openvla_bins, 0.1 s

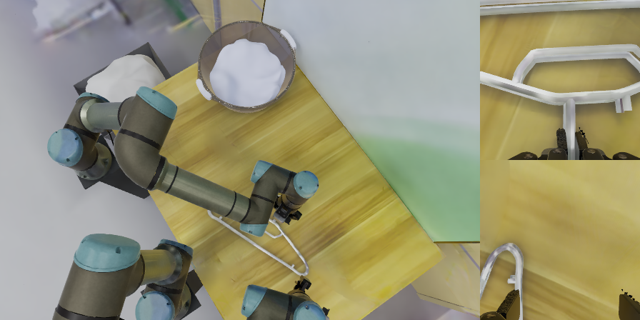R 163 438 1052, 1 23 97, -54 82 -19, 87. L 151 199 1235, -14 43 89, -81 -58 15, 10. Camera 1276, -1 -23 -97

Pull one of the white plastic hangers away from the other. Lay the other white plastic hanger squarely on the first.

128 128 128 128 128 128 255 128 128 128 128 128 128 0
